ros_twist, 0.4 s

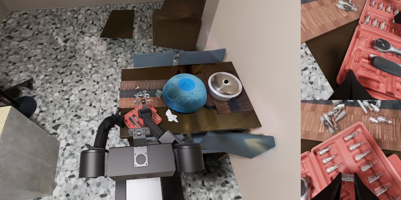R 480 -7 43, 59 12 -80, 10 -99 -7, 19. L 447 154 31, 53 -50 -68, -59 -80 13, 0. Camera -176 -41 1226, 54 -2 -84, -7 -100 -2

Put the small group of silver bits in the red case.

right_twist: {linear: {x: -0.002, y: 0.002, z: -0.003}, angular: {x: -0.01, y: 0.01, z: -0.01}}
right_gripper: {position: 0.033}
left_twist: {linear: {x: 0.000, y: 0.000, z: 0.000}, angular: {x: 0.00, y: 0.00, z: 0.00}}
left_gripper: {position: 0.000}
